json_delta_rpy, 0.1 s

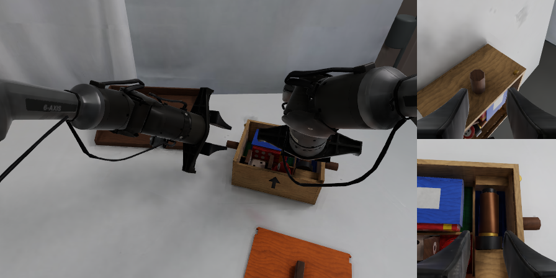R 404 -188 99, 49 -25 -84, -32 -94 9, 30. L 460 -29 87, 42 -67 -61, 67 -22 71, 36. Camera 16 -10 485, 74 1 -67, 1 -100 -1

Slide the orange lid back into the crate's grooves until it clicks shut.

{"right": {"position": {"x": -23.8, "y": 6.3, "z": -3.9}, "rotation": {"roll": 1.5, "pitch": 1.8, "yaw": -0.2}, "grip": 0.32}, "left": {"position": {"x": -0.9, "y": -1.3, "z": -0.1}}}
